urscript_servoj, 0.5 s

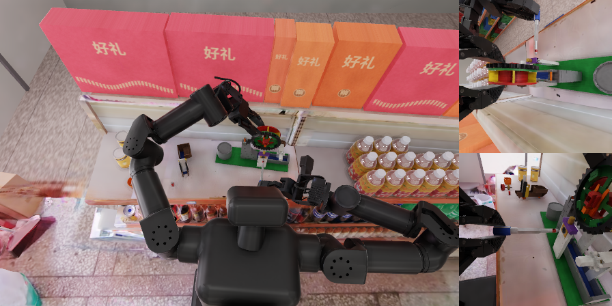R joints -130 -87 137 -155 -157 5 -35, 291 -59 105, 31 66 -68, -6 -70 -71, 18. L joints -97 31 -67 -94 -133 -60 63, 482 -36 232, -4 -68 -73, 100 -7 1, 42. Camera -167 46 1088, 53 3 -85, 8 -100 1
servoj([-2.2664, -1.5257, 2.3857, -2.7135, -2.7410, 0.0900, -0.6088]) # right
rq_move(211) # right
servoj([-1.6965, 0.5350, -1.1704, -1.6420, -2.3284, -1.0396, 1.0989]) # left
rq_move(152) # left

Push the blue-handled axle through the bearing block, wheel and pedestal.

rq_move(244) # right
servoj([-1.6755, 0.5393, -1.1688, -1.6488, -2.3221, -1.0340, 1.0921]) # left
rq_move(179) # left
